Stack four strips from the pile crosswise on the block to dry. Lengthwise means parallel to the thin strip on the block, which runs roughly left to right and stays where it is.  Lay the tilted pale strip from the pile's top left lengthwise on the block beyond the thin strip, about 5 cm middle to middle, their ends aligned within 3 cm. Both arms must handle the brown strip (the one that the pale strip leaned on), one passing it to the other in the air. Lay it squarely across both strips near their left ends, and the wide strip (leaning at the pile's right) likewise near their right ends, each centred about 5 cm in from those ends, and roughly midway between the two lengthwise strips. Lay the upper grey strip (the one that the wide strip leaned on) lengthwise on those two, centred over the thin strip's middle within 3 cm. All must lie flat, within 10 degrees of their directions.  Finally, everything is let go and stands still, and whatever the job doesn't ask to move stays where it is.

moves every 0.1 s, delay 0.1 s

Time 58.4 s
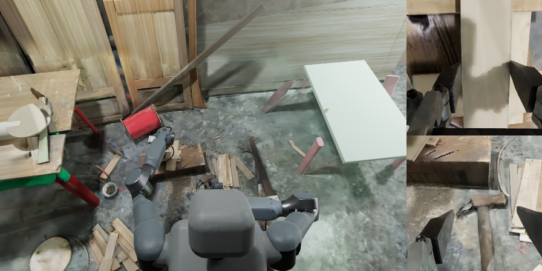C558 R507835381478572566595500531066e613767324 L429858440484598511507490599046e425757347

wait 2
L496510500
L493521500
L493523497
L494521494
L497512496
L498506496
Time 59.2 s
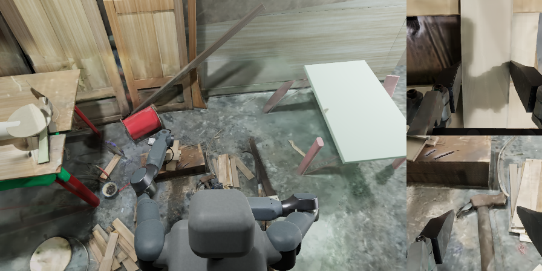C558 R507835381478572566595500531066e613767324 L428865441484598512507489599046e430758348

L499503498500500500516
L499502498500500500516
L499502498499500500513
L499502498
L500489498
